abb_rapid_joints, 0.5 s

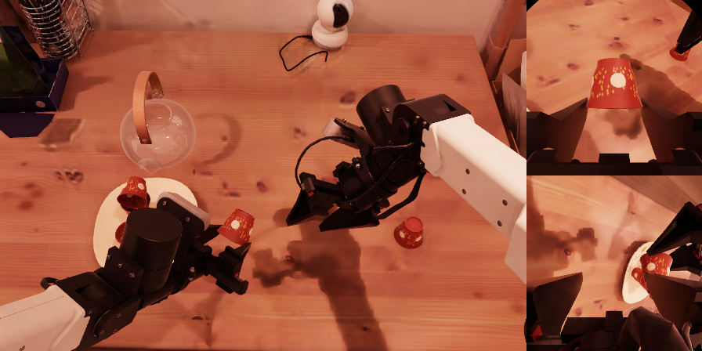R joints 20 110 92 -63 -39 7, 337 -71 156, -11 64 -76, -23 73 65, 69. L joints -37 83 40 11 4 -5, 322 44 131, 62 -56 -55, -61 -78 12, 51. Camera -12 -10 769, 58 1 -82, 0 -100 -1
T_ROB_R: MoveAbsJ [19.6,110.1,91.9,-63.0,-38.9,6.8], vmax, fine, tool0;
T_ROB_R: g_MoveTo 68.8;
T_ROB_L: MoveAbsJ [-37.1,83.2,39.9,11.1,4.3,-5.2], vmax, fine, tool0;
T_ROB_L: g_MoveTo 51.4;

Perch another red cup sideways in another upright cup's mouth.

T_ROB_R: MoveAbsJ [15.1,102.9,79.7,-52.3,-23.1,5.5], vmax, fine, tool0;
T_ROB_R: g_MoveTo 69.5;
T_ROB_L: MoveAbsJ [-31.9,85.9,48.8,-7.2,-2.2,-11.6], vmax, fine, tool0;
T_ROB_L: g_MoveTo 37.8;
